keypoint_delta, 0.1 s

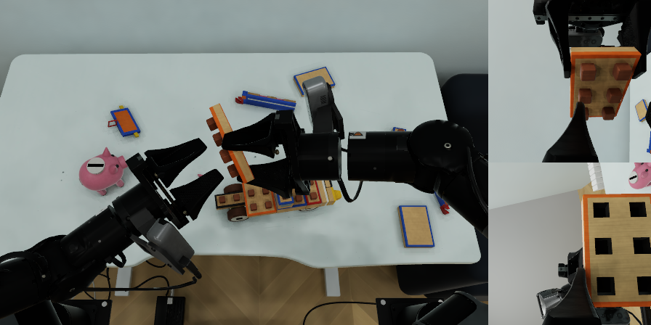R -1 439 200, -95 31 11, 27 93 -24, 63. L -49 465 201, 80 -6 60, 26 93 -25, 62. Camera 854, 1 92 40, 100 -1 0

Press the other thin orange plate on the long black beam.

R500500500511538490489462509 L508497505499490501500498497
